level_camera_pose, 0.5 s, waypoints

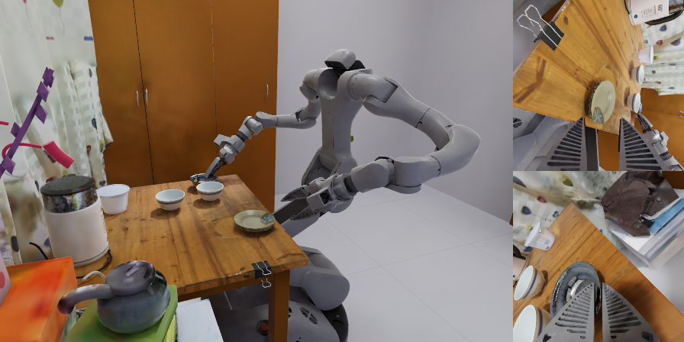R -239 575 1508, -64 66 -40, 13 60 79, 10. L 110 489 981, -63 57 52, -45 -82 36, 58. Camera 614, 0 34 94, 100 0 0
R440644627436566460513560579010 L527622495437557552455418536058

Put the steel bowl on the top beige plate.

R444620620440565454504560580000 L528622495437558552455418536060
